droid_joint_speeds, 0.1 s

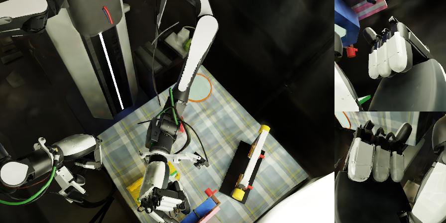R joints -23 -35 70 -108 83 -32, 340 -297 113, -7 -17 -98, 26 -95 14, 34, tips 45 102 68, 46 42 74, 24 75 6, 38 73 -9, 50 73 -26. L joints 25 -112 99 -12 -42 142, 592 -171 155, 71 -26 -65, 25 -78 58, 36, tips 38 -103 73, 39 -40 76, 23 -73 11, 38 -72 -3, 48 -73 -18. Camera 631 -245 924, -34 26 -90, 61 79 0

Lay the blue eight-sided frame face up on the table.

[0.00, 0.00, 0.00, 0.00, 0.00, 0.00, 0.59, 0.000, 0.000, 0.000, 0.000, 0.000, 0.000, 0.000, 0.000, 0.000, 0.000, 0.000, 0.000, 0.000, 0.000, 0.000, 0.08, -0.25, 0.47, 0.38, -0.15, -0.27, 0.65, 0.000, 0.000, 0.000, 0.000, 0.000, 0.000, 0.000, 0.000, 0.000, 0.000, 0.000, 0.000, 0.000, 0.000, 0.000]
